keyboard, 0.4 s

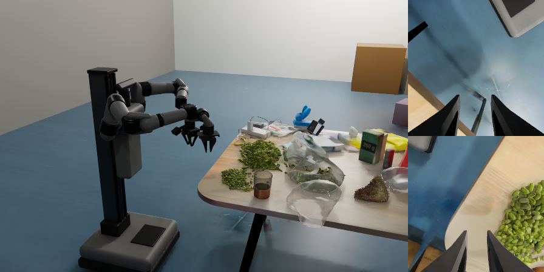R 22 696 1698, 0 100 0, 98 0 22, 20. L -76 724 1864, 0 100 0, -61 0 80, 32. Base. Camera 830, 0 34 94, 100 0 0

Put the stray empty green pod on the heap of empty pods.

B 20 0 0.0
